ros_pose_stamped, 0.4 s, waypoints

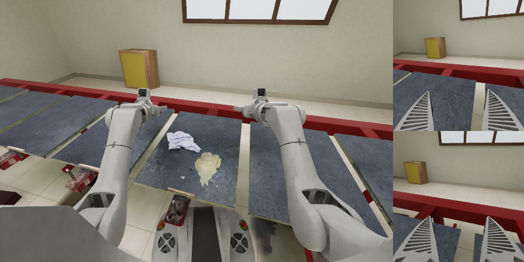R 515 -238 117, 89 -1 -46, -1 -100 0, 119. L 513 259 125, 90 5 -43, 4 -100 -3, 119. Base. Camera -232 24 557, 78 1 -62, 0 -100 -1
right_pose: {position: {x: 0.5150, y: -0.2378, z: 0.1171}, orientation: {x: 0.853, y: -0.006, z: 0.522, w: 0.004}}
right_gripper: {position: 0.1186}
left_pose: {position: {x: 0.5126, y: 0.2590, z: 0.1252}, orientation: {x: -0.846, y: -0.008, z: -0.532, w: 0.025}}
left_gripper: {position: 0.1186}
base: {forward: 0.0000, left: 0.0000, turn_left: 0.000}

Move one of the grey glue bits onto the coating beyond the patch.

right_pose: {position: {x: 0.5150, y: -0.2378, z: 0.1174}, orientation: {x: 0.853, y: -0.006, z: 0.522, w: 0.004}}
left_pose: {position: {x: 0.5125, y: 0.2590, z: 0.1253}, orientation: {x: -0.846, y: -0.008, z: -0.533, w: 0.025}}
base: {forward: 0.0169, left: 0.0014, turn_left: 0.041}
